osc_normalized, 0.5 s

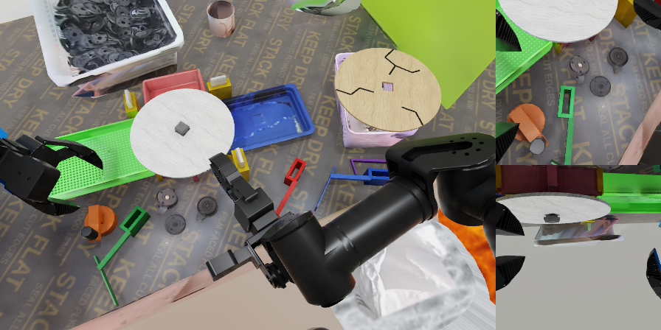R 460 -24 124, 97 25 0, 1 -4 100, 23. L 496 220 127, -4 -37 -93, -65 72 -26, 77. Camera 169 21 705, 41 -15 -90, -34 -94 0

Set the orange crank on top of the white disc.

[0.012, 0.039, -0.297, -0.045, -0.023, -0.011, 0.52, -0.067, 0.200, -0.339, 0.175, 0.359, -0.192, -0.66]
